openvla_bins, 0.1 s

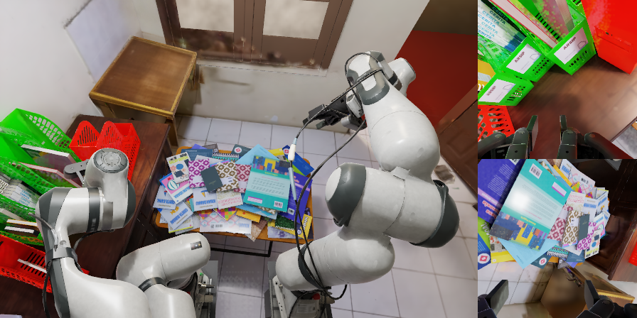R 273 -129 963, -63 40 67, -75 -9 -66, 89. L -466 154 809, -53 43 73, 69 -28 66, 30. Camera 1129, 1 -55 -83

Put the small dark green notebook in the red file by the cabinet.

128 128 128 128 128 128 255 133 121 136 126 129 136 101
